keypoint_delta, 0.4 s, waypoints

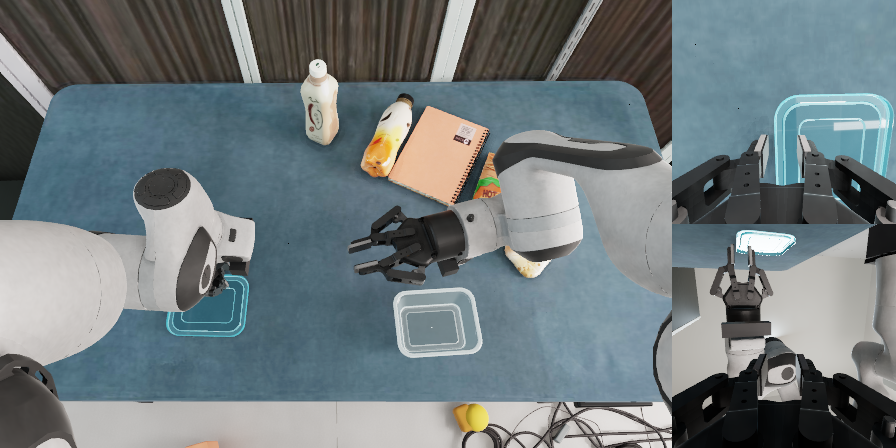R 29 693 258, -97 0 -26, 26 0 -97, 27. L -230 837 279, -1 100 -1, -5 -1 -100, 27. Camera 873, -2 91 41, 100 2 0

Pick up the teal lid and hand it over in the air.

R500500500501500496499500504 L500514506503501503502499503
